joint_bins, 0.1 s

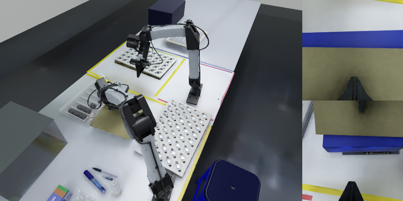R joints 9 100 88 -72 -41 -81, 322 -176 192, -2 66 -75, 100 3 1, 0. L joints -35 119 95 -46 30 48, 342 -5 112, -3 -59 -81, -100 -2 5, 0. Camera -51 599 888, 24 -64 -73, -93 -35 0

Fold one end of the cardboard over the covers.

128 128 128 128 128 128 0 127 125 129 133 132 129 0
